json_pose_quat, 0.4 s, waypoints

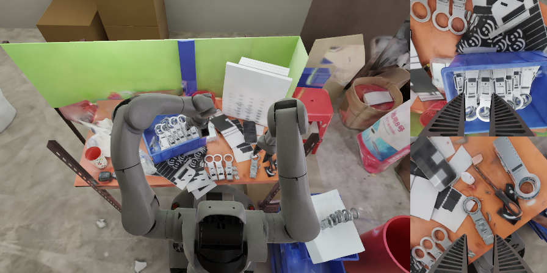R 437 -230 121, 1 12 -99, -61 -79 -11, 49. L 562 126 198, 33 22 -92, -40 91 8, 49. Camera -171 36 1246, 54 2 -84, 3 -100 0
{"right": {"position": [0.437, -0.230, 0.121], "rotation": [0.061, -0.946, 0.319, 0.014], "gripper": 0.049}, "left": {"position": [0.562, 0.126, 0.198], "rotation": [0.190, -0.194, 0.959, 0.078], "gripper": 0.049}}

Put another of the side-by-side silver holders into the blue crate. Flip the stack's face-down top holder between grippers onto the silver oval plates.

{"right": {"position": [0.458, -0.254, 0.133], "rotation": [0.051, -0.852, 0.520, 0.017], "gripper": 0.050}, "left": {"position": [0.532, 0.081, 0.196], "rotation": [0.161, -0.159, 0.972, 0.060], "gripper": 0.050}}
